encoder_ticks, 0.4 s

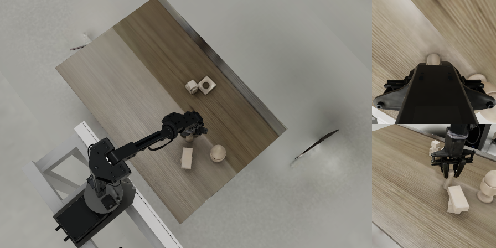R joints -5 10 22 1 57 -51, 306 -28 52, 1 1 -100, 70 -71 1, 20. Camera 95 -251 1396, 16 18 -97, 75 -66 0
1987,2164,2294,2060,2699,1469,20

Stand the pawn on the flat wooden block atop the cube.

1982,2133,2243,2059,2785,1496,7
